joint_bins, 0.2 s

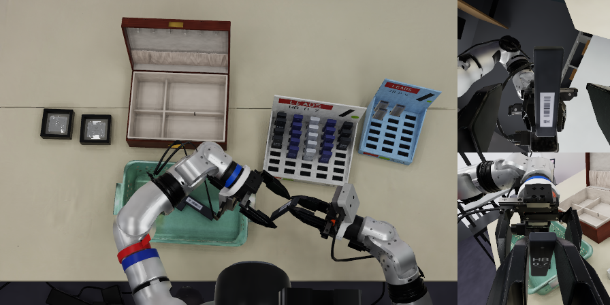R joints -8 -59 -17 -31 84 46 35, 235 -84 217, 37 93 -7, 85 -37 -38, 19. L joints -86 40 -75 20 105 -19 73, 231 -56 183, -50 -81 -30, 85 -39 -36, 69. Camera 1 35 1367, 28 1 -96, 3 -100 0

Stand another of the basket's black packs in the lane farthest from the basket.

128 128 128 128 128 128 128 25 127 134 128 132 127 125 135 224
